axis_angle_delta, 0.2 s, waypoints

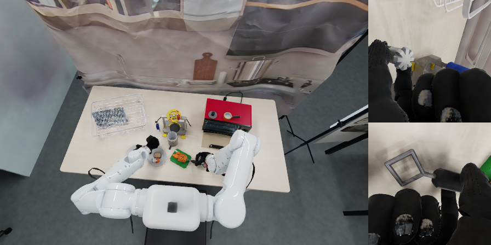R 312 -114 27, -32 76 -57, -74 17 65, 16, tips 0 -140 190, 5 -167 184, -4 -127 90, 6 -125 86, 10 -127 69. L 419 205 68, 33 34 -88, 82 -57 8, 15, tips -18 146 188, -15 162 177, -11 134 94, -1 132 79, 10 126 67. Camera -47 -36 1305, 46 2 -89, 7 -100 1

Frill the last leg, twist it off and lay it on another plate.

right position: 0.0 0.0 0.0; rotation: 0.85 -0.37 0.37 0.1; gripper: 0.0; thumb: 0.0 0.0 0.0; index: 0.0 0.0 0.0; little: 0.0 0.0 0.0
left position: -0.8 -2.8 0.8; rotation: -0.83 0.06 -0.55 9.0; gripper: 0.0; thumb: 0.0 0.0 0.0; ring: 0.0 0.0 0.0
